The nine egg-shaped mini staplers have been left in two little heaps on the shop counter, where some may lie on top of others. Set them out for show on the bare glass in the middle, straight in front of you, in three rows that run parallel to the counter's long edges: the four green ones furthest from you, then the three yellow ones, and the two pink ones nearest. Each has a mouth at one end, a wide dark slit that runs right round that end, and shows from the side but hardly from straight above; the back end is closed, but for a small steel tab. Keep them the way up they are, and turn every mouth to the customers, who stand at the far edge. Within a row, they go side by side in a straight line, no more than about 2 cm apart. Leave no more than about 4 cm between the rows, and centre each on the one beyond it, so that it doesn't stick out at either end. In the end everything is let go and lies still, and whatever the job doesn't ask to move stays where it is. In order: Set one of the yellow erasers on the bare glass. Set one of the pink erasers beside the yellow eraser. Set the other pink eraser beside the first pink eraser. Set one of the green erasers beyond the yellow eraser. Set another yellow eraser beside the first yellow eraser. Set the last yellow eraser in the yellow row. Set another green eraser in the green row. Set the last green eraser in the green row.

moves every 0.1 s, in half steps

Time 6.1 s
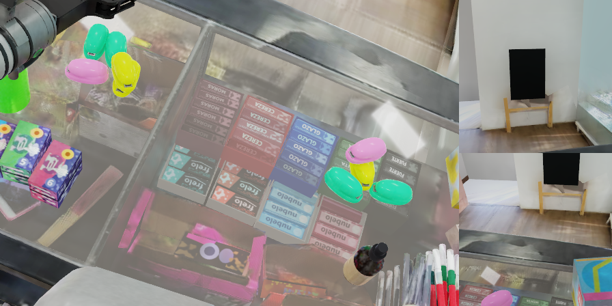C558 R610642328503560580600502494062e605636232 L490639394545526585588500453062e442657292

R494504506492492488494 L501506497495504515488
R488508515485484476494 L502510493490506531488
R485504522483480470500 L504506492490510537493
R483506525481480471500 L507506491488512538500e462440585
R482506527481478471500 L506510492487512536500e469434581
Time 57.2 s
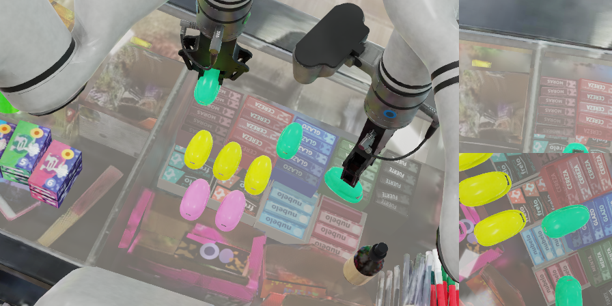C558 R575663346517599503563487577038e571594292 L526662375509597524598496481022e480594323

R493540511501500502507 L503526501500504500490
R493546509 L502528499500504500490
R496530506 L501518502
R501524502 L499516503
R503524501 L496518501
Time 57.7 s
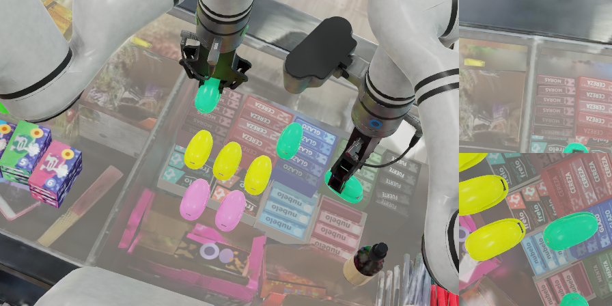C558 R574671347516599503563488577043e570598293 L527666375510597523598495479022e480597323

R504524499 L498518501
R502520499 L498516501
R503516501e492506503 L498512501
R503516501e492506503 L496514501
R500518500 L499514503
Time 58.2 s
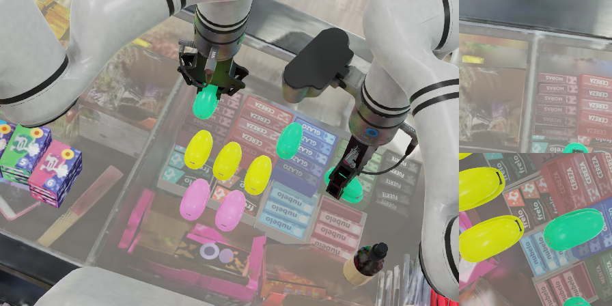C558 R575675347516599503563488577043e571600293 L527670375510597523598495479022e479600324

R500516500 L498514501
R498508501 L498508501
L496504501
hold
hold
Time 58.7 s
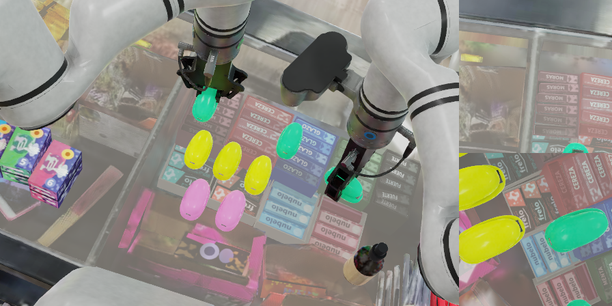C558 R575677347516599503563488577043e571601292 L527671375510597523598495479021e479601324

hold
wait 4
R501500502500500500460 L501500502500502500518
R500500500500500500460 L501500502500502500518
R500500500500500500470 L502500499499500498514
R500500500498500501477
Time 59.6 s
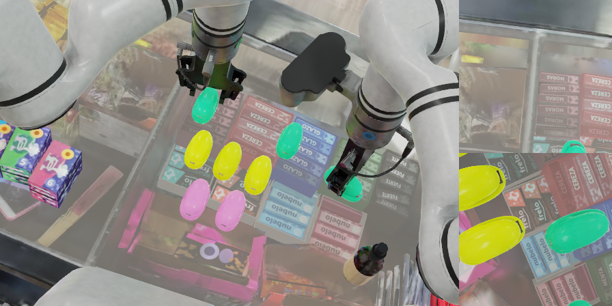C558 R575677347516599503563488577023e571601293 L527671376510597523598495479037e478601324

R502500499498502501477
R498498501500500500478
hold
R499492498 L499490498
R499484498 L499482496
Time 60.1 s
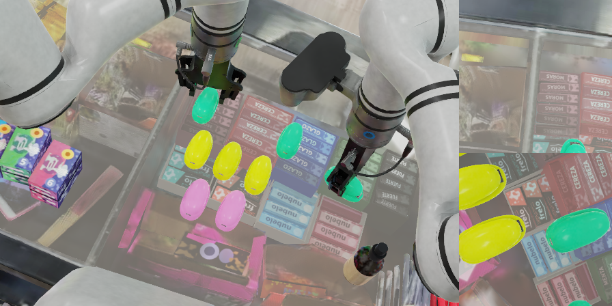C558 R575676347516599502563488577023e570600293 L526671375510597523598495479037e478600324

R500460500 L497462492
R499440503 L498446488
R496450506501484502490 L486456503504516505500
R490470508501468502490 L472474516505532509500
R484482510499462503490 L458486525504534511500
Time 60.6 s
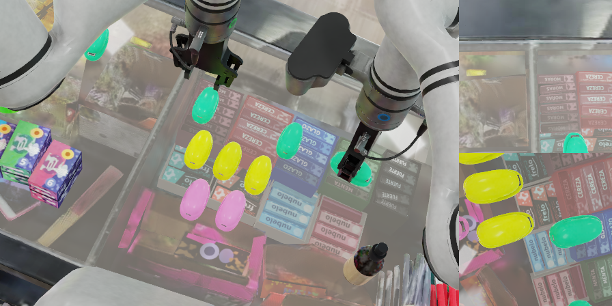C558 R574667348515599504549489586023e569595293 L522662375509597523593500464037e475597326

R481486513499462503490 L447492531504532511500
R474486517501464502490 L443494531504532511500
R472488516501462504490 L443496531502534512500
R472492516501460502490 L444496532501532510500
R474492517501462502490 L444498532503532509500
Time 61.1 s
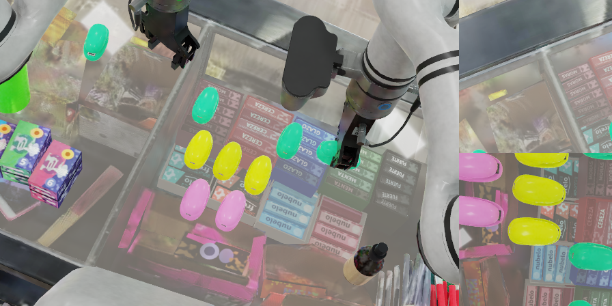C558 R569665352512599508515490598023e567593293 L508661383507597523575510435037e468595329

R472494516503462501490 L442500533504532511500
R472496516503462501490 L444500532502532512500
R474498516500460500490 L445500532501532510500
R474496516502462499490 L445500532503532509500
R470496517502462499490 L445502532503532509500
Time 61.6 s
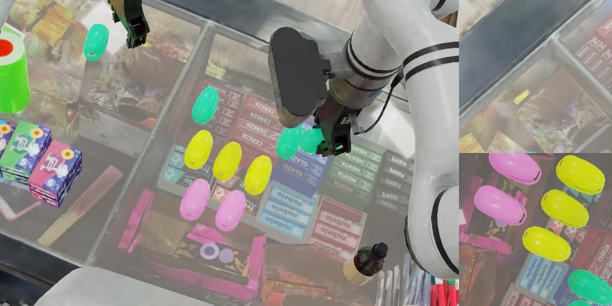C558 R562664356508599513478489597023e564592294 L495661391505597524549518415037e462594330

R474498516502462499490 L443504531502532512500
R472496516504462499490 L452504525502532512500
R470498517504460499490 L463504521501532510500
R472500516502462499490 L481504513502562516500
R472500516504462499490 L495500504502590523500
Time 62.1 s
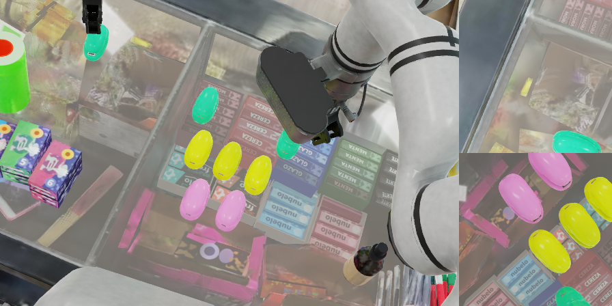C558 R556664360505598518445488582023e560592294 L485662396502597523500523403037e460592331

R469498515506462498490e494504500 L506496500502598523500
R471502514504462499490 L504498501502596523500
R476504515503462497490e484498502 L503500501502596525500
R474502516505466496490 L503500501502590523500
R482500508504478499490 L504500501500554513500
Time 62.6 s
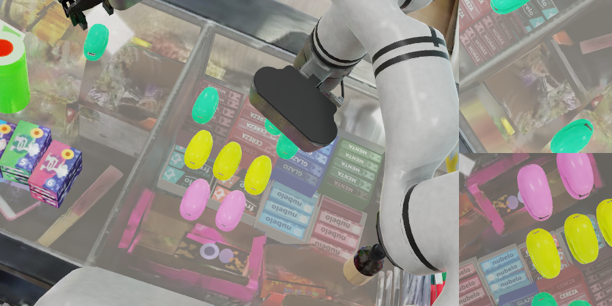C558 R550665364501597523421487559023e558593294 L485662396502597523422516439037e462591330

R487502507502482499490 L504498501501542510500e498506501
R488502508501480497490e487500500 L504500501502554512500e492510503
R482502508503480497490 L499502498500552513500
R485500505503484497490e498504501 L497502499500542513500
R489504506501478497490 L502500499501558515500
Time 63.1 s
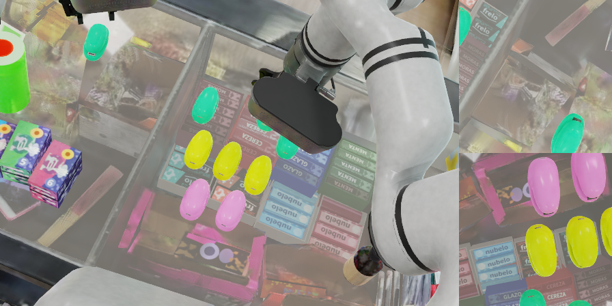C558 R547665366499597525411488544023e557593295 L485662396501597523402506481038e463591330

R489504506503470497490 L504500501502578518500e492506503
R487502505504478499490e506506500 L502500499503558514500e491506503
R496502501500490500490 L498502501500522506500
Re494494500
R496496501 Le500502500
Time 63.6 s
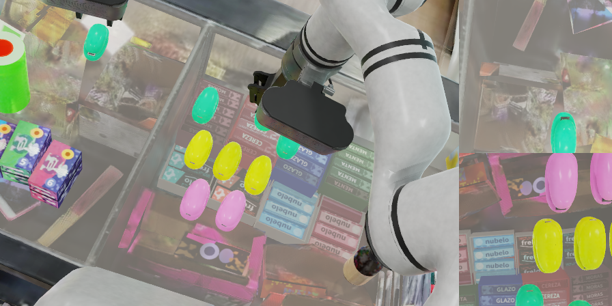C558 R546666367498597526406489532023e557593295 L485662396501597523401498514038e462591330

R496498499 Le494506502
Le492506503
Le492506503
Le492506503
R501512497 L503522497500502500513e477528508
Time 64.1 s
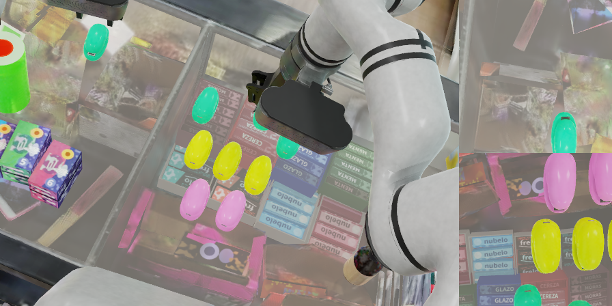C558 R545666367497597526406489532023e557594295 L486662396501597523401498514040e462592330

R501524496499498498490 L502540495500502500513e466544512
R502528495 L495548491501502502507
R499518498 L498532494
R500516500 L497526499
R499516503 L499522504
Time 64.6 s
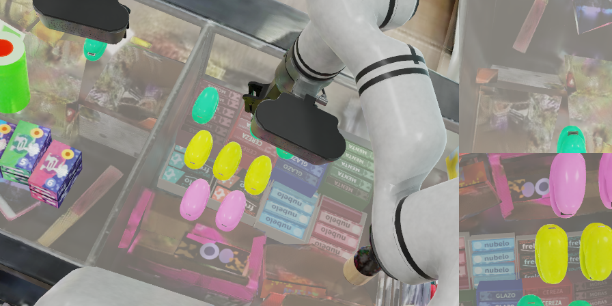C558 R545671366498597526406490531023e559598295 L486670396501597524401498514050e457599332

R500516500 L499522504
R500514500 L501520504
R500512500 L501518502
R500512500 L501516502
R501514502 L499516504
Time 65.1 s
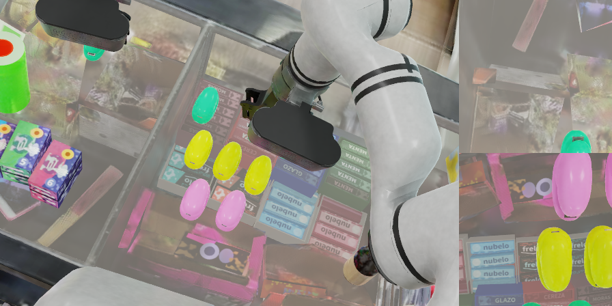C558 R545674366498597526406490531023e560600295 L486674397501597524401498514050e458601331

R501514502 L499514503
R500508500 L501508502
hold
hold
hold
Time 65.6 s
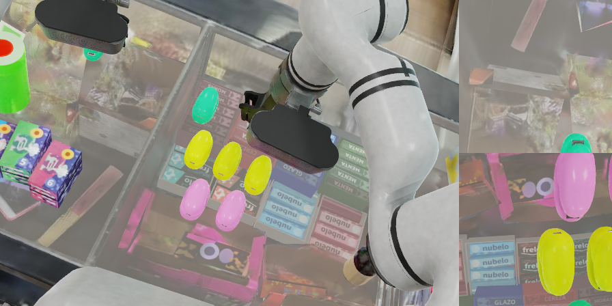C558 R545676366498597526406490531023e560601295 L486676397501597523401498514050e459601331

hold
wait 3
R500500500500500500516 L500500500500500500460
R500500500500500500516 L500500500500500500460
R500500500500500500512 L500500500500500500464
L500500500500500500477
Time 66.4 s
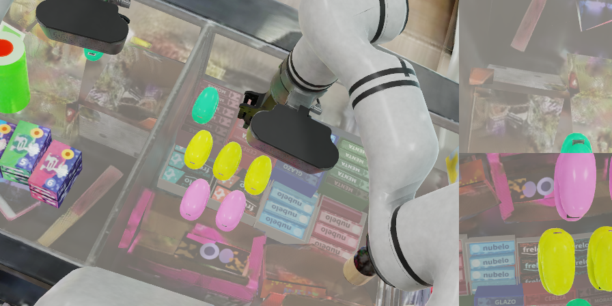C558 R545676366498597526406490531037e560600295 L486676397501597524401498515024e459601331

L500500500500500500477
L500500500500500500478
hold
R501492497 L500490500
R501482496 L500482500
R504462492 L500460500
R502446489 L500442500
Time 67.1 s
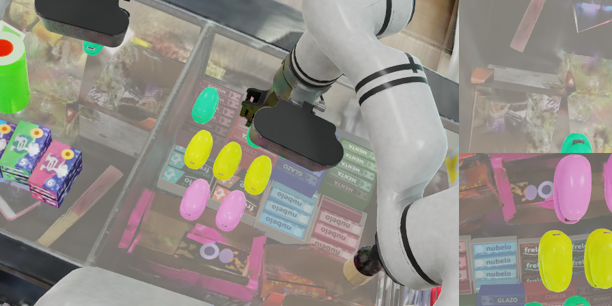C558 R545671364498597525406490531037e562599294 L485671397500597523401497515023e460598331

R506452492 L513448495499484492490
R508464497 L528464488498470488490
R513468495499500498500 L541478477496466489490
R518466492 L551482471497466486490
R524468490 L555488470497468486490
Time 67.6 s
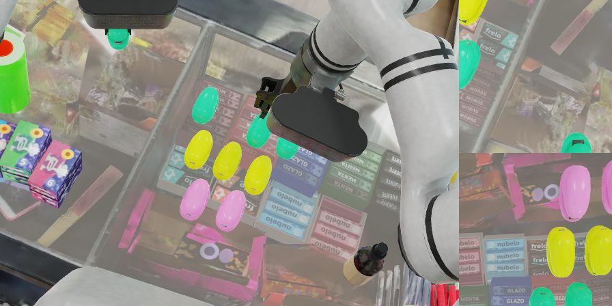C558 R549663362499597525405491531037e565595294 L494663392504597522401508486023e463594330

R530472488501500497500 L551492471496468489490
R533478486 L555492468496468489490
R533480486 L558492467495468487490
R535482486499502498500 L555496468496468489490
R535482486 L555498470496468489490
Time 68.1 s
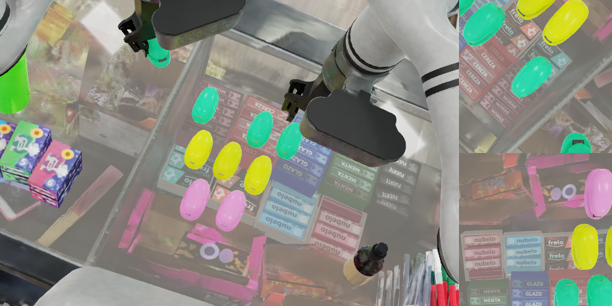C558 R557658358502597525405494531037e572594292 L508662385508597521413517454023e468594329

R535484486 L556498468494468489490
R537486485 L556498468494468489490
R536488483499502498500 L557500469495468487490
R536488483 L557502469495468487490
R536490483 L555502470494468489490
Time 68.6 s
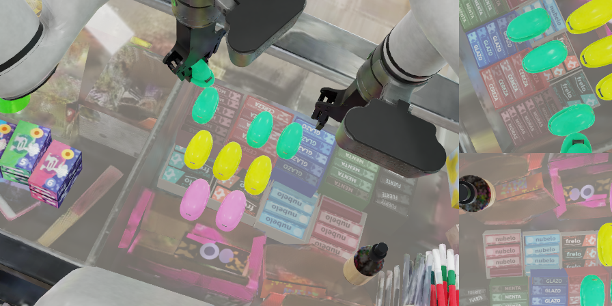C558 R566655354503597524405495532037e579594289 L521662377513597519435523428023e475594326

R539490484499500498500 L557502469494466489490
R536490483 L556504468494466489490
R535490484 L556506468492468490490
R536492483499500498500 L546508473492468490490
R538492482 L539506478493466487490e516508490
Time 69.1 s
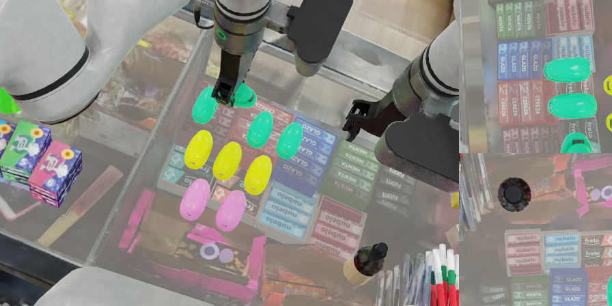C558 R575653350505597524405497532037e586594286 L535663370516597518465523409023e483593321

R536490483 L521504488488438485490
R538492482499500498500 L502504495483412483490
R536492483 L499500498485406482490e495508504
R533492484501502497500 L499502498486414484490
R524494490 L498504501490448491490
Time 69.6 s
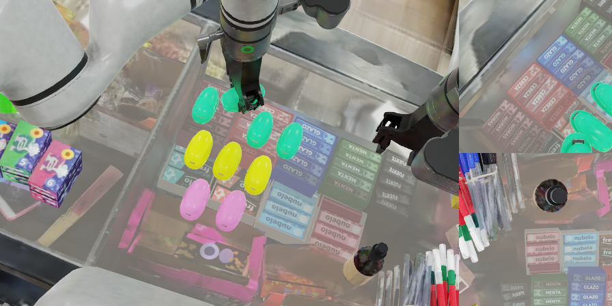C558 R583652346507597524405499533037e591593282 L536663369517597519539511409023e483595321

R518494492 L497502499491458493490
R518494492 L502498499490448491490
R518494492 L502498499492454490490
R516494492499500498500 L502498499495462491490e495510504
R509494497 L497502499496478495490
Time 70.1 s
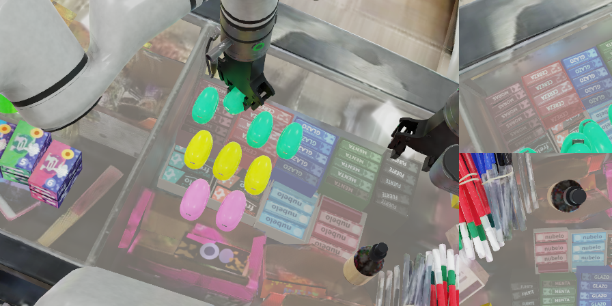C558 R587651344508597524406499533037e593593281 L536663369517597519572501431023e483596321

R509494497 L497504499494466494490
R513494495 L499502498490446491490
R514494493 L499502498490442489490
R509496495 L501500497493462492490
R504496499 L499502498497488497490
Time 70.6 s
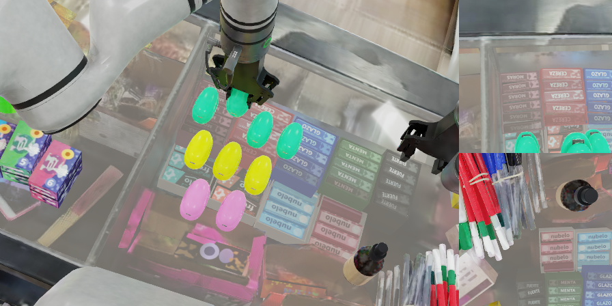C558 R590650343508597523406500533037e594593280 L536663369517597520592491463023e483597321

hold
hold
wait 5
L500516500
L498530501501502502490
L498530501
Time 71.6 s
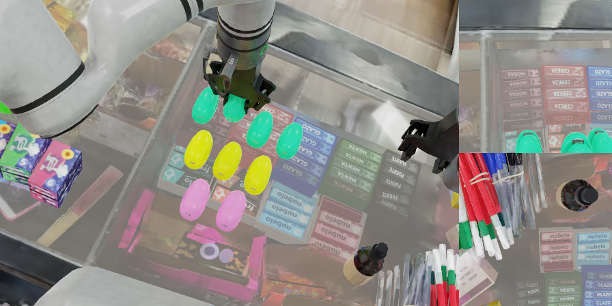C558 R590650343508597524406500533037e594593280 L536667369517597519593491463023e482599322

L501522502
L501518502
L498518501
L500518500
L501512502
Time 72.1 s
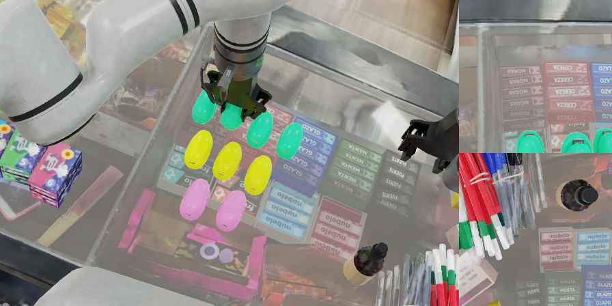C558 R590650343508597524406500533037e594593280 L536671369517597519592492463023e482603322

L501510502
L499512503
L498514501
L501508502
hold
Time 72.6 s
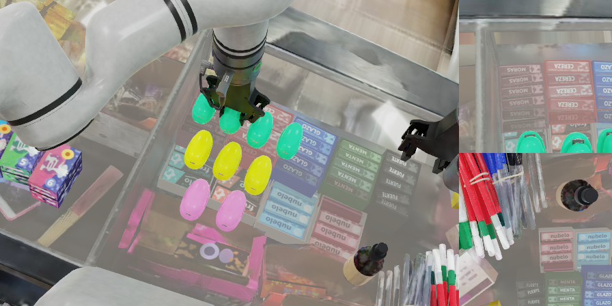C558 R590650343508597524406500533037e594593280 L536674369517597519592491463023e482604322

hold
hold
hold
L500500500501500502516
L500500500501500502516
L500500500500500500513
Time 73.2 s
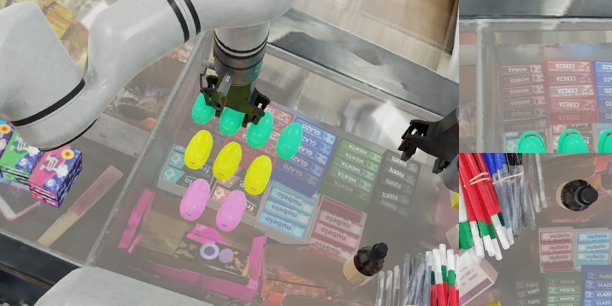C558 R590650343508597524406500533037e594593280 L536674369516597519593492463036e482603321

hold
hold
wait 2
L497490499
L497480497
L494462494
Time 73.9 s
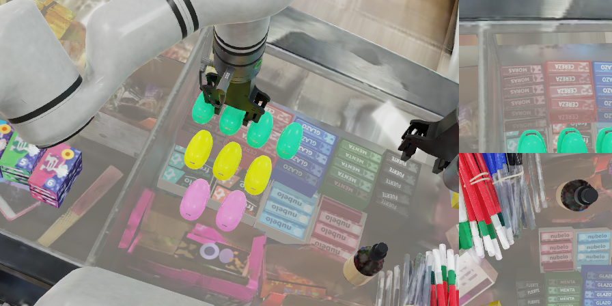C558 R590650343508597524406500533037e594593280 L535671368516597519593492463038e482603322

L492448490
L490438497
L488434502
L467432509
L445434513
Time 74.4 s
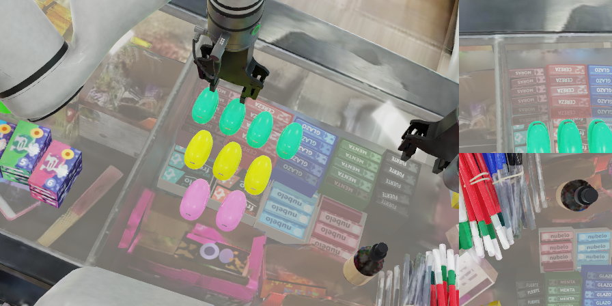C558 R590650343508597524406500533037e594593280 L530656368516597519592492462038e479597324

L442448516
L448464514
L473482507
L491494503
hold
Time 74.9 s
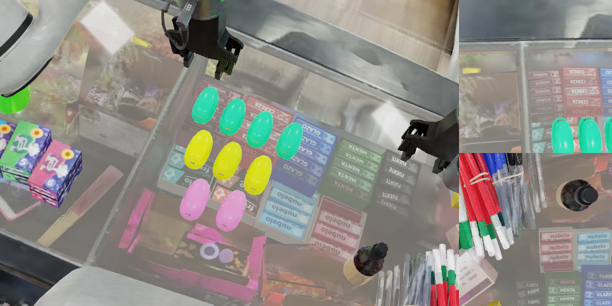C558 R590650343508597524406500533037e594593280 L522650370516597520593492463038e473595327

hold
hold
hold
hold
hold
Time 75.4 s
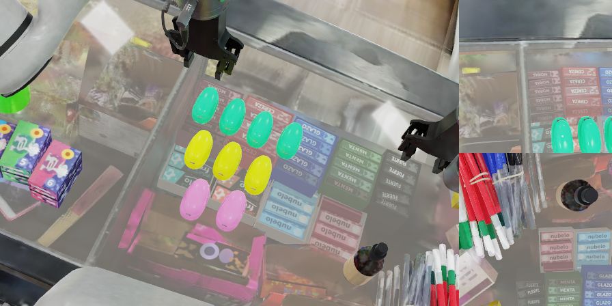C558 R590650343508597524406500533037e594593280 L522650370516597520592492463038e473595327

hold
hold
hold
hold
hold
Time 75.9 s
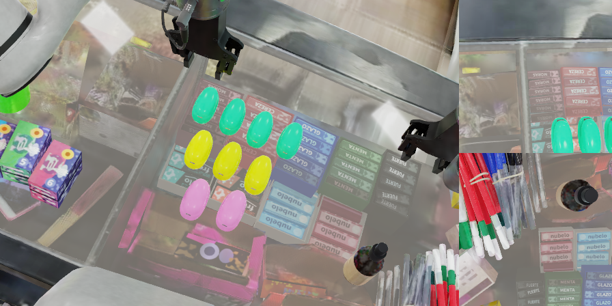C558 R590650343508597524406500533037e594593280 L522650370516597520592492463038e473595327

done
